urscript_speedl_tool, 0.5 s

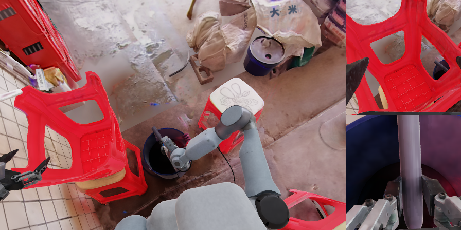R -57 1270 300, -31 84 44, 83 1 56, 24. L -415 612 117, 16 57 80, 98 1 -21, 101. Camera 1637, 0 93 36, 100 0 0

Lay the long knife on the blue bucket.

speedl(in_tool([0.000, -0.001, 0.001, 0.00, 0.00, 0.00]), a=5) # right
rq_move(254) # right
speedl(in_tool([0.000, 0.000, 0.000, 0.00, 0.00, 0.00]), a=5) # left
rq_move(0) # left
